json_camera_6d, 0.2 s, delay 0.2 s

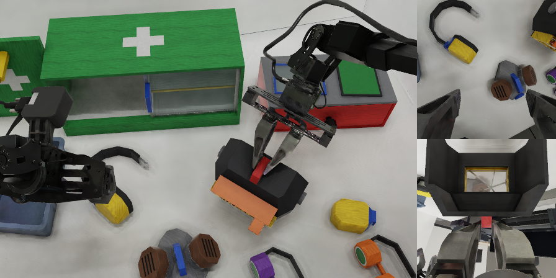R 87 42 733, -42 86 30, 84 49 -21, 14. L -174 69 648, 25 21 95, 96 3 -26, 70. Camera 826, 0 -55 -83
{"right": {"position": [0.087, 0.042, 0.733], "rotation": [0.329, -0.161, 0.931, 0.844, 0.493, -0.213], "gripper": 0.014}, "left": {"position": [-0.174, 0.069, 0.648], "rotation": [0.084, -0.978, 0.190, 0.965, 0.031, -0.262], "gripper": 0.070}}

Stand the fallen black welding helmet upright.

{"right": {"position": [0.081, 0.035, 0.759], "rotation": [0.269, 0.229, 0.935, 0.760, 0.546, -0.353], "gripper": 0.000}, "left": {"position": [-0.174, 0.069, 0.648], "rotation": [0.083, -0.978, 0.191, 0.965, 0.031, -0.261], "gripper": 0.070}}
